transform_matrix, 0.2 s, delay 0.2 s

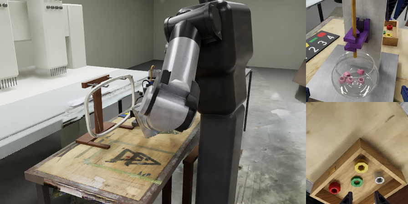R 288 -224 70, 15 -8 -99, 52 85 1, 24. L 254 23 92, 47 -86 -21, -88 -48 0, 95. Camera -344 993 497, 49 -82 -30, -86 -52 0
right matrix: -0.840 0.521 0.153 0.288 0.515 0.853 -0.080 -0.224 -0.172 0.011 -0.985 0.070; gripper: 0.024
left matrix: 0.104 -0.878 0.468 0.254 -0.183 -0.479 -0.858 0.023 0.978 0.003 -0.210 0.092; gripper: 0.095

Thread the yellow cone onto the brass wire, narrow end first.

right matrix: -0.845 0.515 0.146 0.288 0.507 0.857 -0.088 -0.225 -0.170 0.000 -0.985 0.056
left matrix: 0.102 -0.878 0.467 0.254 -0.182 -0.478 -0.859 0.023 0.978 0.003 -0.209 0.092; gripper: 0.096
